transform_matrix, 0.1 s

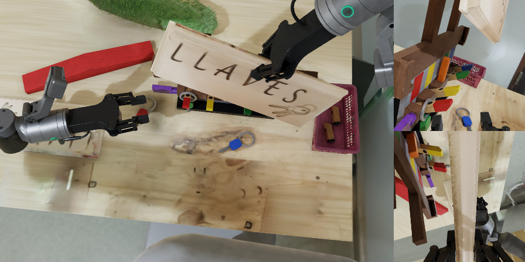R 384 1 339, -16 49 -86, -98 3 20, 17. L 341 201 170, 36 -93 -4, -88 -35 33, 42. Camera 130 53 841, 27 5 -96, 17 -99 0
right matrix: -0.122 -0.980 -0.157 0.384 -0.871 0.030 0.490 0.001 -0.476 0.197 -0.857 0.339; gripper: 0.017
left matrix: 0.325 -0.876 0.357 0.341 0.088 -0.348 -0.933 0.201 0.942 0.335 -0.036 0.170; gripper: 0.042

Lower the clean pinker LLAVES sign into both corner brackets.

right matrix: -0.064 -0.991 -0.118 0.387 -0.912 0.010 0.411 0.009 -0.406 0.134 -0.904 0.339; gripper: 0.000
left matrix: 0.341 -0.880 0.330 0.355 -0.029 -0.361 -0.932 0.228 0.940 0.308 -0.149 0.158
